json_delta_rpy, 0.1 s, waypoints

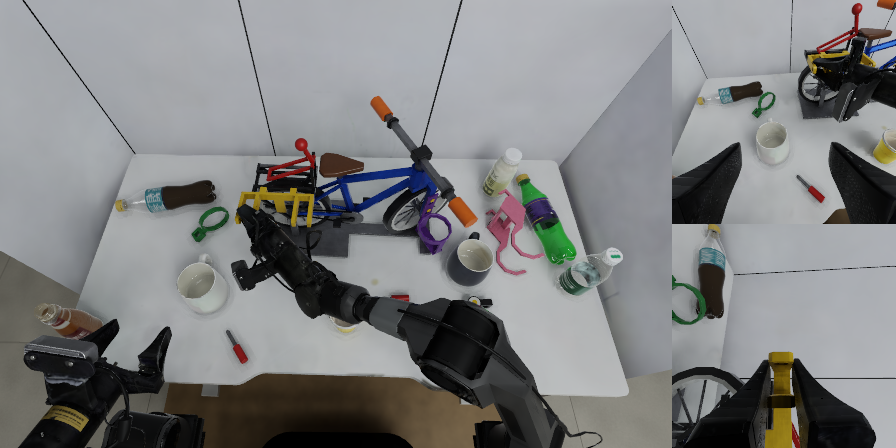R 369 183 224, 73 68 -6, 7 2 100, 18. L 128 292 292, 87 -11 -48, -12 -99 1, 74. Camera 1 -6 850, 49 2 -87, 3 -100 -1

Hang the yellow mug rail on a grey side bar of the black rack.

{"right": {"position": {"x": 6.3, "y": -2.4, "z": 0.9}, "rotation": {"roll": 1.3, "pitch": -0.4, "yaw": -0.2}, "grip": 0.03}, "left": {"position": {"x": 0.5, "y": -0.3, "z": 0.8}, "rotation": {"roll": -0.2, "pitch": 0.2, "yaw": -0.6}}}
